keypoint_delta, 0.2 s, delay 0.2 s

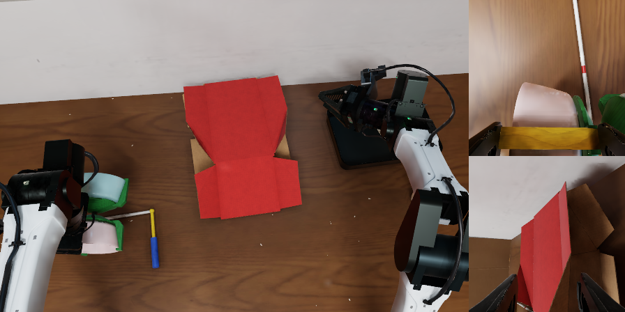R 206 715 525, -76 34 56, 43 90 4, 40. L -333 712 218, -37 93 6, -2 -7 100, 61. Camera 896, -1 88 47, 100 1 0

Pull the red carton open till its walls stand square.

R465538540494483495491494497 L470535534468496451486482478
